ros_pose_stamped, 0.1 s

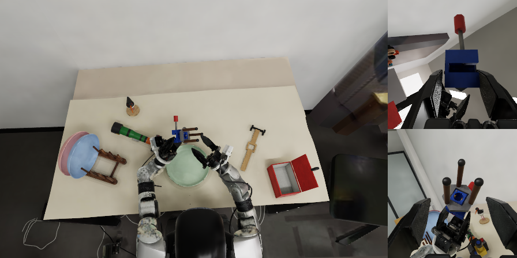R 333 -11 253, 61 69 39, 78 -46 -42, 70. L 367 67 227, 42 -56 71, -37 61 70, 41. Camera 29 24 1023, 43 -3 -90, -3 -100 1
right_pose: {position: {x: 0.3330, y: -0.0111, z: 0.2532}, orientation: {x: -0.545, y: -0.102, z: -0.658, w: 0.510}}
right_gripper: {position: 0.0695}
left_pose: {position: {x: 0.3670, y: 0.0669, z: 0.2265}, orientation: {x: 0.358, y: 0.132, z: 0.263, w: 0.886}}
left_gripper: {position: 0.0405}

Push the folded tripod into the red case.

right_pose: {position: {x: 0.3502, y: 0.0061, z: 0.2584}, orientation: {x: -0.551, y: -0.099, z: -0.652, w: 0.511}}
right_gripper: {position: 0.0704}
left_pose: {position: {x: 0.3669, y: 0.0668, z: 0.2267}, orientation: {x: 0.358, y: 0.131, z: 0.263, w: 0.886}}
left_gripper: {position: 0.0000}
